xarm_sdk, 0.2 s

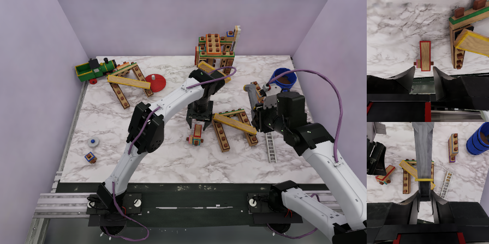R 267 -234 178, 72 18 -67, 24 -97 0, 28. L 298 -18 77, 0 -1 -100, -16 -99 1, 50. Camera -107 49 848, 48 -1 -88, -1 -100 0
right.set_servo_cartesian([267.0, -233.6, 178.1, -179.9, -48.2, 14.1])
right.set_gripper_position(271)
left.set_servo_cartesian([298.2, -18.0, 77.4, 179.4, -0.3, -9.3])
left.set_gripper_position(491)

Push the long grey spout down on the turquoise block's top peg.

right.set_servo_cartesian([269.3, -230.2, 179.0, -179.7, -50.2, 15.4])
right.set_gripper_position(0)
left.set_servo_cartesian([302.9, -20.9, 82.5, 180.3, -3.7, -8.4])
left.set_gripper_position(493)
